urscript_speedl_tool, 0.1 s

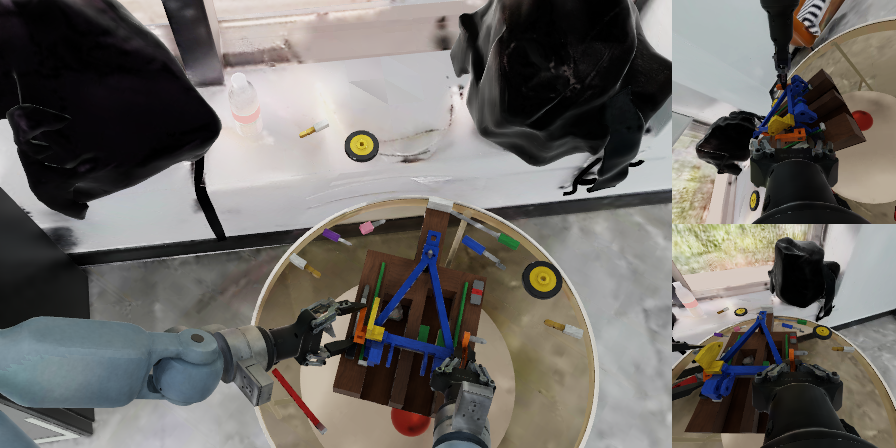R 205 1069 254, 19 66 73, 97 0 -25, 9. L 36 1073 292, 82 47 34, -19 77 -60, 72. Camera 1232, 0 92 40, 100 0 0

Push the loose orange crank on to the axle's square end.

speedl(in_tool([0.000, 0.000, 0.000, 0.00, 0.00, 0.00]), a=5) # right
rq_move(255) # right
speedl(in_tool([0.016, -0.028, -0.177, 0.00, 0.00, 0.00]), a=5) # left
rq_move(77) # left
